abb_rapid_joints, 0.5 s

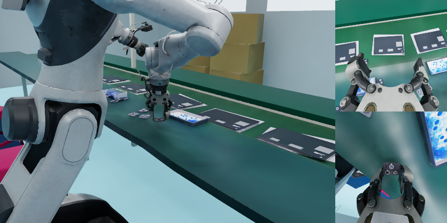R joints -22 -42 -15 -121 -32 24 61, 239 -115 44, 8 15 -99, 86 -51 0, 44. L joints 89 -85 -94 -127 79 -8 -63, 460 246 239, 82 -12 -56, -15 -99 -1, 121. Camera -422 -1025 428, 58 75 -30, 79 -61 0
T_ROB_R: MoveAbsJ [-22.1,-41.9,-15.5,-121.2,-31.9,24.0,60.9], vmax, fine, tool0;
T_ROB_R: g_MoveTo 43.9;
T_ROB_L: MoveAbsJ [88.9,-85.1,-93.8,-126.9,78.5,-7.6,-63.1], vmax, fine, tool0;
T_ROB_L: g_MoveTo 120.6;

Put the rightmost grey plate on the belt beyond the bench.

T_ROB_R: MoveAbsJ [-23.2,-35.3,-8.7,-116.4,-26.7,21.7,58.8], vmax, fine, tool0;
T_ROB_R: g_MoveTo 38.0;
